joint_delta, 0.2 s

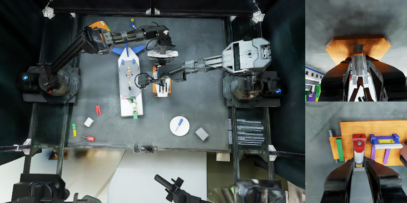R joints -1 22 11 0 60 0, 1 -70 32, 0 -8 -100, 100 1 0, 14. L joints 22 56 -38 -31 86 -64, 87 -57 20, -56 -2 -83, 2 -100 1, 23. Camera -248 -16 963, 18 0 -98, 3 -100 0

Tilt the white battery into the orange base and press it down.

R500508496500526500486 L498494506513504497477
